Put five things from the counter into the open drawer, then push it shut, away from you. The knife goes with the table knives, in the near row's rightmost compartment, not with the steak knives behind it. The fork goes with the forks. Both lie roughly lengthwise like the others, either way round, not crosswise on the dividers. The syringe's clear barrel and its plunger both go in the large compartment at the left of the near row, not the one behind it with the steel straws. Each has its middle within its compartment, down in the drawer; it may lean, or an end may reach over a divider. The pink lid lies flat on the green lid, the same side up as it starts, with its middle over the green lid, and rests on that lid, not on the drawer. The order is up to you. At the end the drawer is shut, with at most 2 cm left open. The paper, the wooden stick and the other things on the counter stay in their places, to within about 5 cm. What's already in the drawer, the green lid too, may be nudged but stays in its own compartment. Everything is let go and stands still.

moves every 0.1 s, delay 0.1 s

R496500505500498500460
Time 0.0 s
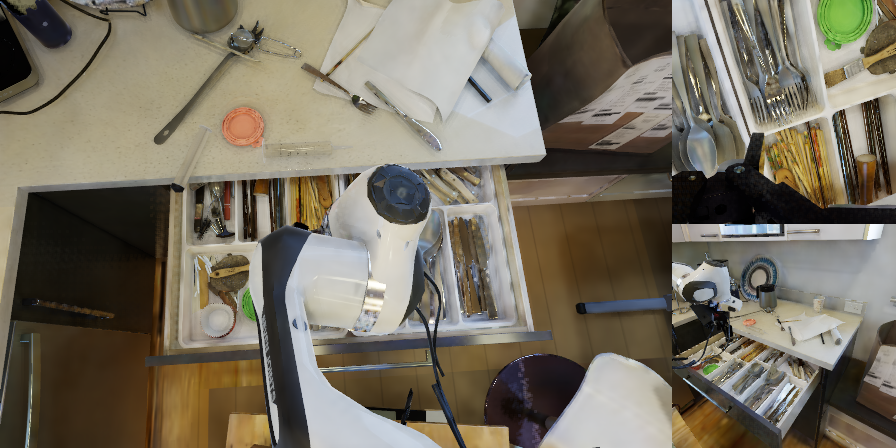C574 R497689289474597503405474518087e519581177

R492500511501496499460
R481499527502488498461
R472498543503480497470
R462499562505467494480
R456501575506458492489
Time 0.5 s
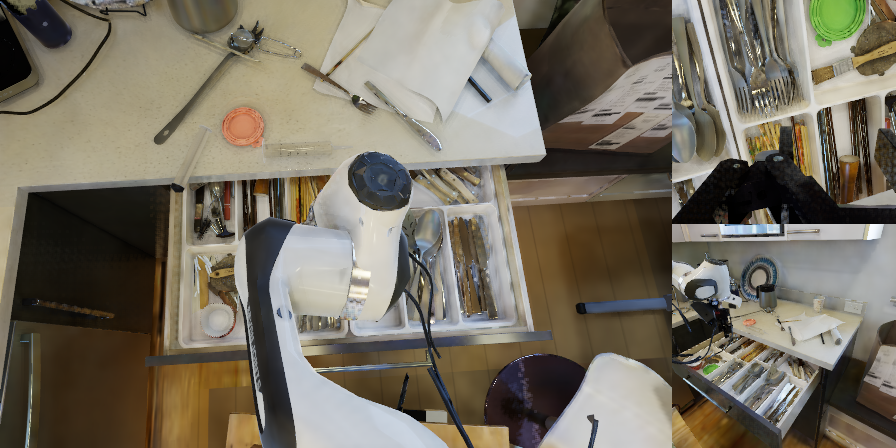C574 R489688296476597503403476503046e518582184

R452504581506450491500
R451505583505447490500
R452506584505445490500
R452505585506444489500
R452505586506447490500
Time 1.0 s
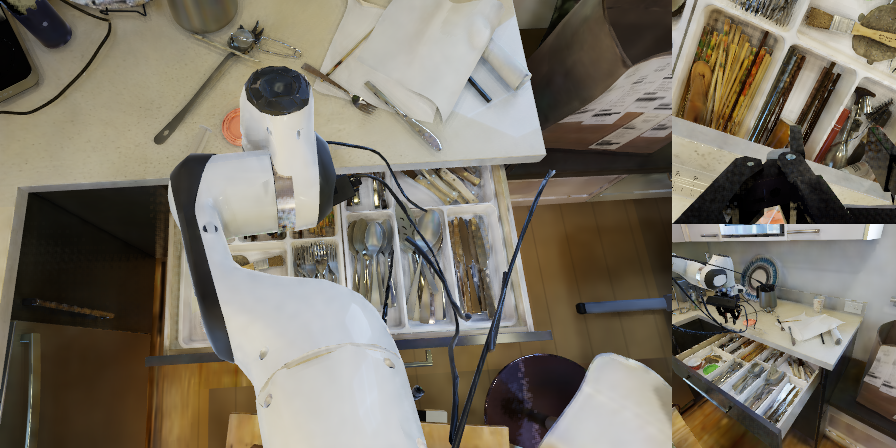C574 R470689321487599501420490441044e511589210

R451505587505451491500
R454504581503463493500
R458504577502474495500
R469504562501485497500
R478502549500491498500
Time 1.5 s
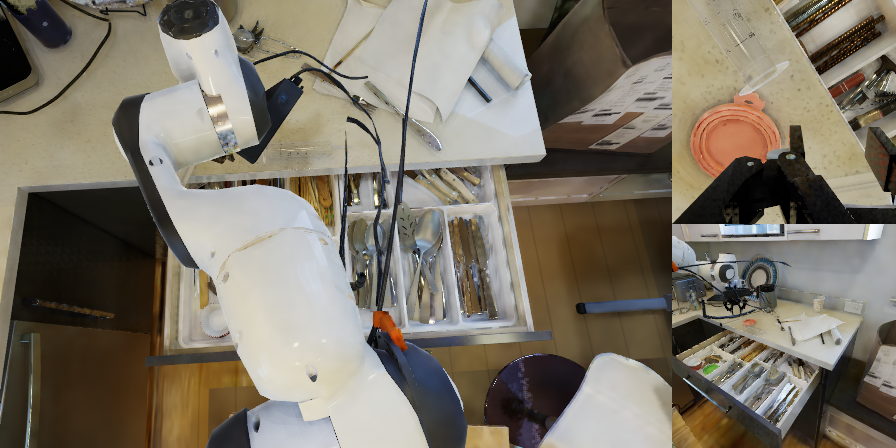C574 R453691345494600502453499412044e503604232

R489500533500495499500
R495496522500497499500
R499494514
R501493509
R501494507501497498500
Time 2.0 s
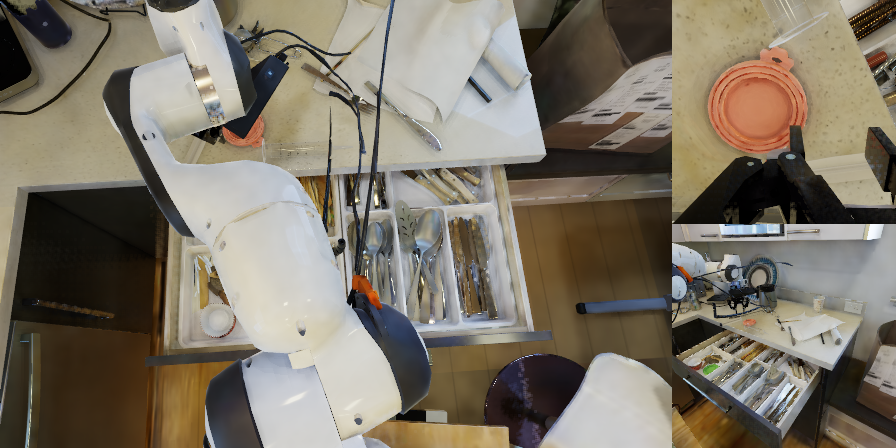C574 R449692352494600501455499411044e500614240

R502495506501497498500
R501497504
R501499503
hold
hold
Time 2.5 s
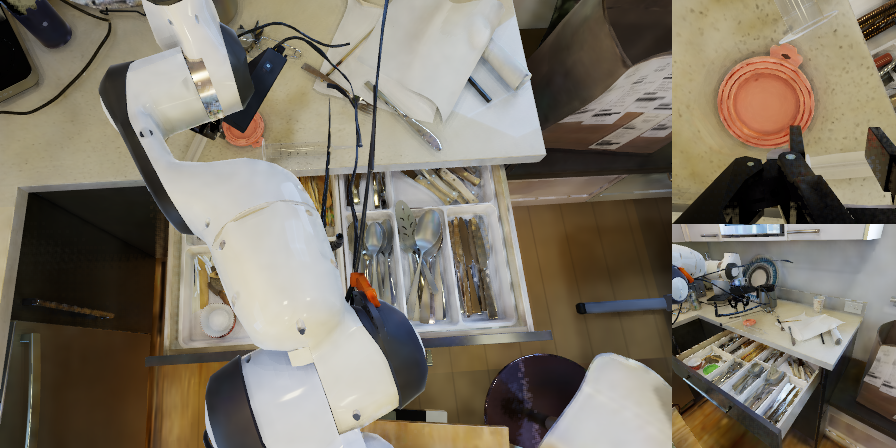C574 R450691353496600502457500410044e499615241

hold
hold
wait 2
R501508500499496500494
R501516502499492499494
R502533504499485497500
